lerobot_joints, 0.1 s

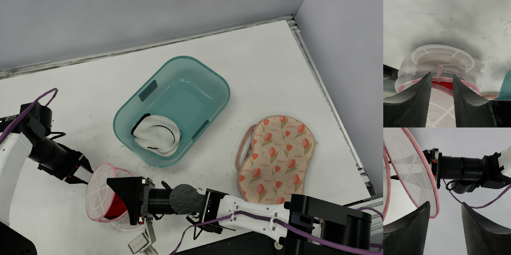R joints 62 107 48 57 -14 -90, 249 155 190, 27 96 -4, 1 4 100, 40. L joints -2 117 91 -78 8 -47, 309 257 86, -22 -12 -97, 73 -68 -9, 30. Camera 141 -3 792, 32 -8 -94, -25 -97 0
{"right_j1.pos": 61.5, "right_j2.pos": 106.9, "right_j3.pos": 47.6, "right_j4.pos": 57.4, "right_j5.pos": -13.8, "right_j6.pos": -89.8, "right_grip.pos": 44, "left_j1.pos": -1.5, "left_j2.pos": 116.9, "left_j3.pos": 91.5, "left_j4.pos": -77.8, "left_j5.pos": 7.6, "left_j6.pos": -47.2, "left_grip.pos": 32}

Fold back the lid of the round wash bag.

{"right_j1.pos": 62.4, "right_j2.pos": 109.2, "right_j3.pos": 53.8, "right_j4.pos": 52.9, "right_j5.pos": -13.9, "right_j6.pos": -89.8, "right_grip.pos": 44, "left_j1.pos": 0.5, "left_j2.pos": 120.0, "left_j3.pos": 97.4, "left_j4.pos": -80.6, "left_j5.pos": 6.9, "left_j6.pos": -45.1, "left_grip.pos": 33}
